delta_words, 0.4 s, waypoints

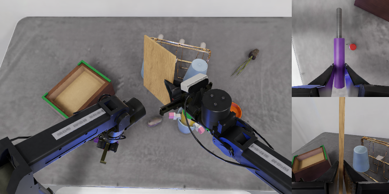R 49 591 335, -58 26 78, 82 24 53, 6. L -143 766 217, -27 96 0, 23 6 97, 18. Camera 864, -2 90 44, 100 3 0

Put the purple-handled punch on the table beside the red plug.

R right 0 close 6 L left 7 down 45 near 8 tipaway 4 ccw 8 tipleft 3 close 18
